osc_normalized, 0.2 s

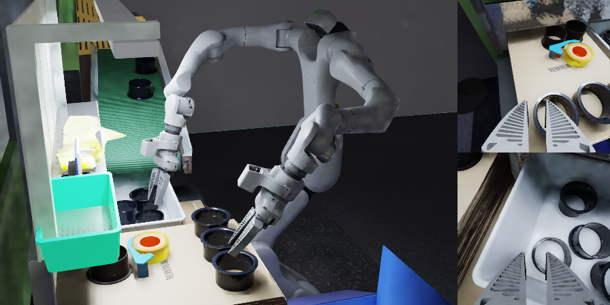R 618 2 152, 32 10 -94, 26 -97 -2, 39. L 538 593 269, 51 -21 -83, -34 -94 3, 35. Camera 944 1695 945, -31 -89 -34, -94 33 0

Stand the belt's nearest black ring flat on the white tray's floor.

[-0.004, -0.001, 0.185, 0.000, -0.001, -0.004, 0.16, 0.000, 0.000, 0.000, 0.000, 0.000, 0.000, 0.40]
